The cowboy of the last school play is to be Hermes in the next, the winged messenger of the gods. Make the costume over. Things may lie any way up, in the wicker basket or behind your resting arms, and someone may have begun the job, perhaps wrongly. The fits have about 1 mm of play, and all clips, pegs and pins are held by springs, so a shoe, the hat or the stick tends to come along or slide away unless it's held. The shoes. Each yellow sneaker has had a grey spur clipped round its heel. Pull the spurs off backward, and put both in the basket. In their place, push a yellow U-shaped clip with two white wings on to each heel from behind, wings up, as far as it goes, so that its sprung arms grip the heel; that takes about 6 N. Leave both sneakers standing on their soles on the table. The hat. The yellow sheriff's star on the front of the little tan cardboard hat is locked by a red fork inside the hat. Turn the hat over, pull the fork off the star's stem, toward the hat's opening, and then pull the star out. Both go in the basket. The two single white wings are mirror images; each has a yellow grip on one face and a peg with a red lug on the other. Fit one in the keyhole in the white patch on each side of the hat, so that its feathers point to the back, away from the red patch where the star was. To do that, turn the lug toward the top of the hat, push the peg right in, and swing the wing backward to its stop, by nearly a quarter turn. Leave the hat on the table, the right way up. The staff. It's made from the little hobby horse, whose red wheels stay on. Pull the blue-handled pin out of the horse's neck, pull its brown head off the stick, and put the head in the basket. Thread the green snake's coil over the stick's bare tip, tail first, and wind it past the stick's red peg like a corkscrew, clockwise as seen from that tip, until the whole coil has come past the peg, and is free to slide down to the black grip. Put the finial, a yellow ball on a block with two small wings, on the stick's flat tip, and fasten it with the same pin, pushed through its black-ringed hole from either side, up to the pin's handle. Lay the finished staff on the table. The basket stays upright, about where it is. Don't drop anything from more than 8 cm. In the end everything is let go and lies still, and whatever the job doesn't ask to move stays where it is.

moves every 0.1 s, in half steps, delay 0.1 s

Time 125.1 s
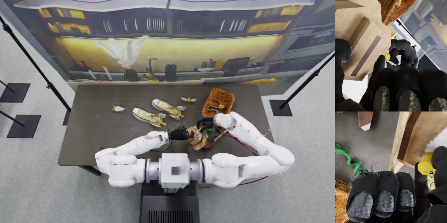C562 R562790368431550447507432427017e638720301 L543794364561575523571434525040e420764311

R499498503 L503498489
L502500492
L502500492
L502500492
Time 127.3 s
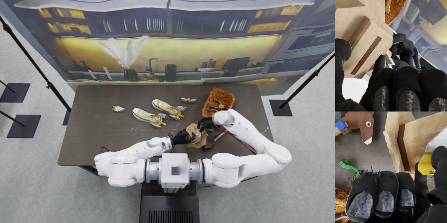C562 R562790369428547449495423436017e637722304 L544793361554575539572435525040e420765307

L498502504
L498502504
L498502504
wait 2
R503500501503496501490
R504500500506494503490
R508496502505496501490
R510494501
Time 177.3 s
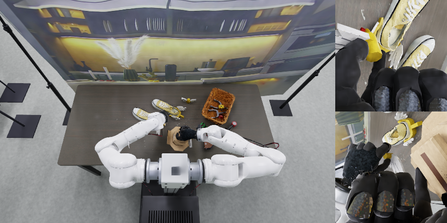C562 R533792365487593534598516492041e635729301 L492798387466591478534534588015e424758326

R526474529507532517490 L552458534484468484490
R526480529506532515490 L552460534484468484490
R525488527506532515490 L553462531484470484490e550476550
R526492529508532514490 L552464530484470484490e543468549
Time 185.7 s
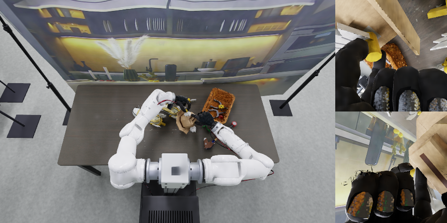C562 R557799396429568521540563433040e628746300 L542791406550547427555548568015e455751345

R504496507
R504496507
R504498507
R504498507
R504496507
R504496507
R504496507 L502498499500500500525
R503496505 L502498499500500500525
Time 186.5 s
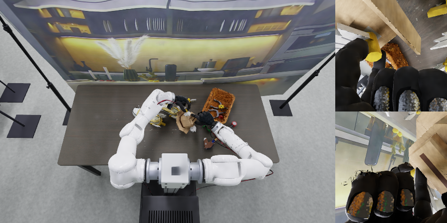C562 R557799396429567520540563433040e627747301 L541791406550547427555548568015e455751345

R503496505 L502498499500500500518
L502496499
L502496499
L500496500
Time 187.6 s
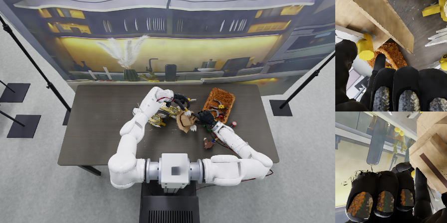C562 R557798397428566521539563433040e628746300 L538789410549546426556548568034e456748347

R546474471495502499490 L500494504
R556468465495504499490 L499494503
R537478472 L498494504
R537482472498500497490 L499494505
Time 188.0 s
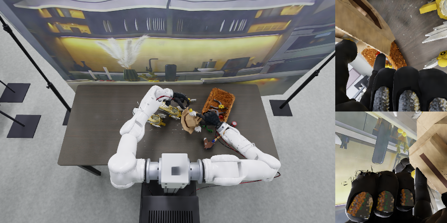C562 R565793393429567521538561431040e633738297 L538788411549546427556548568034e457747348

R548476467497502495490 L499496505
R559472463497504495490 L499498503
R539482472
R539492472498502492490
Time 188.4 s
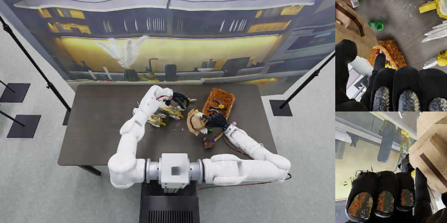C562 R575787387431569522538560429040e637726293 L538788411550547427556548568034e456747348

R553490469498504489490
R565490464499504487490
R544496472497502490490
R543500470497502488490
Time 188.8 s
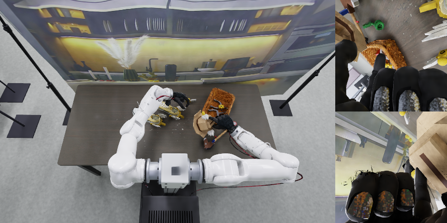C562 R586785382437574524540557428040e640714292 L538788412550547427556548568034e456747348

R555500468500504484490
R567502463499504482490
R546504471499502487490
R547506473499504487490
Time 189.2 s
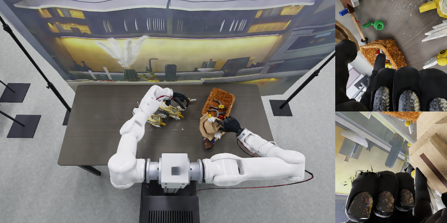C562 R596784377445580526543553427040e640702292 L538788412550547427556548568034e456747348

R559506470500506484490
R569508467500506479490
R550508475500504484490
R551510477498504485490
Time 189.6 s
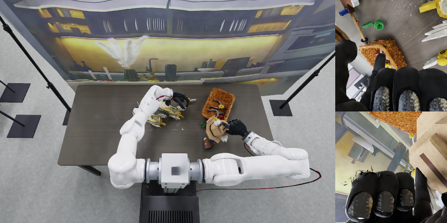C562 R607784372456585529546549426040e639695293 L538788412550546427555548568034e456747348

R562512475498506480490
R573514474498508478490
R551510480498506485490
R553514483495506487490
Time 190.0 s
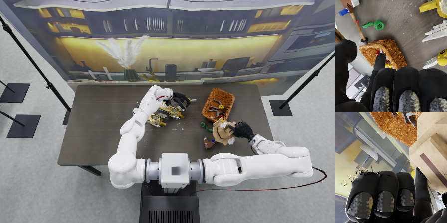C562 R618785368468590530549543424040e638690293 L538788412550547427555548568034e456747348

R564518486495508484490
R575520486493510481490
R553514487495506487490
R553516492492506491490
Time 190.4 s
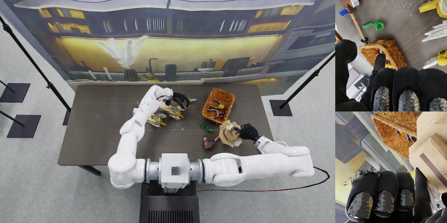C562 R630788366479593529549536421040e638689293 L538788412550547427555548568034e456747348

R564522495489508490490
R574526496487510487490
R552518497491506489490
R551520496489504490490
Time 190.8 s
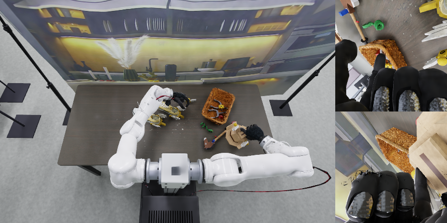C562 R642792366487596524547527416040e638690293 L538788412550547427555548568034e456747348

R559526493485504490490
R570528493483506487490
R551520496489506490490
R547524489491504489490
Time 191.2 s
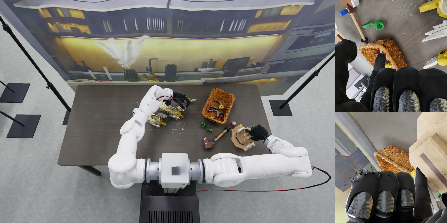C562 R653796365495599515545516412040e639693293 L538788412550547427555548568034e456747348

R552534479486502485490
R563540477484502481490
R545524485490500487490
R528536488495500491490
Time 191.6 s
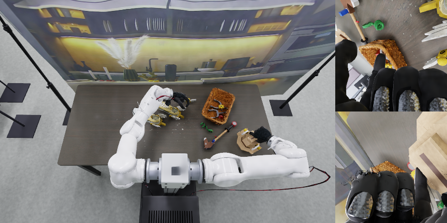C562 R663803362505600507545504411040e639697293 L538788412550547427555548568034e456747348

R525556488495500491490
R515554489495502496490
R510534497
R504516500500500500524
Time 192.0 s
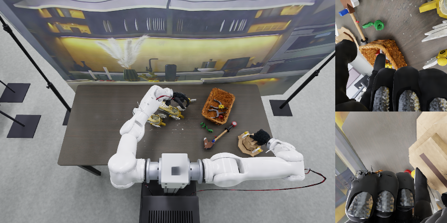C562 R666812360509599504545500411040e640705292 L538788412550547427555548568034e456747348

R503506498500500500524
R503500498499500498520
R501504495497500499505
R500504496
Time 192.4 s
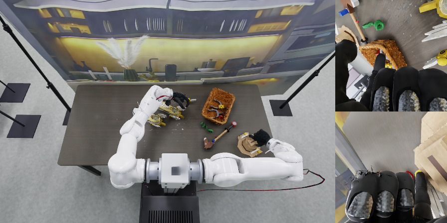C562 R667812361509599505545500411059e640707292 L538788412550547427555548568034e456747348

R500504496
R500504496
R500504496
R507502500
R515502503
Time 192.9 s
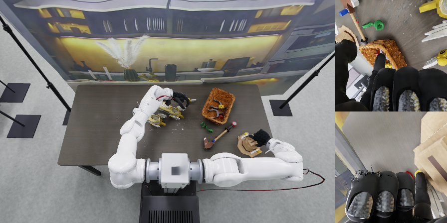C562 R667812361509599504545500411059e640707292 L538788412550547427555548568034e456747348

R520500507
R524500509
R512470505
R501440502
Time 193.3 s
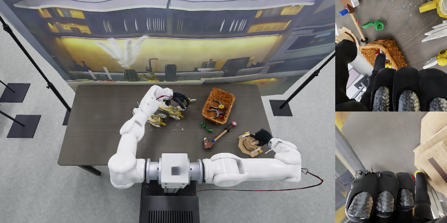C562 R670812362509600504545500411060e640708292 L538788412550547427555548568034e456747348

R496436500
R483442498500496500477
R473436502500496500477
R473428505502496499492
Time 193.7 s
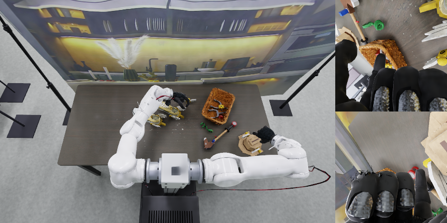C562 R668800362509600504545499411043e639696293 L538788412550547427555548568034e456747348

R481456504
R469468507502498499500
R451462511502496499500
R441452514503494498500e476438510
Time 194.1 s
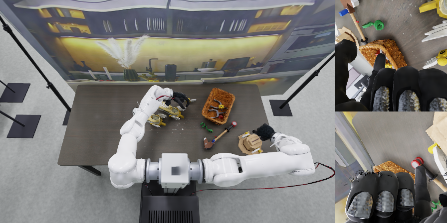C562 R662791362510599504547499412037e636685295 L538788412550547427555548568034e456747348

R434472513503494498500e480454509
R426496513502492499500
R421502516502492499500
R452498512
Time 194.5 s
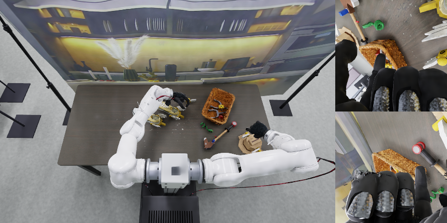C562 R650787365512599506551499414037e633676296 L538788412550547427555548568034e456747348

R451504511503494501500
R441512514503494498500
R426516516502492499500
R451510511501494502500
